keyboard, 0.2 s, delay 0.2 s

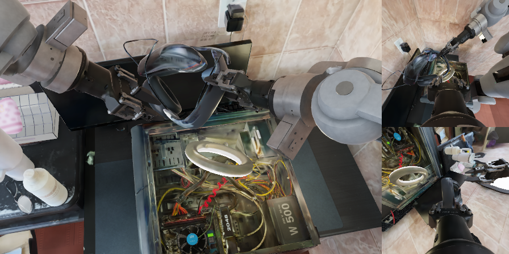R 51 487 388, -54 59 60, -68 -73 10, 47. L -63 476 322, 66 75 10, 25 -9 -97, 39. Camera 984, 0 86 51, 100 0 0

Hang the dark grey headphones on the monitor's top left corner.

R> a4 l1 x45 L> d2 r2 w1 x1
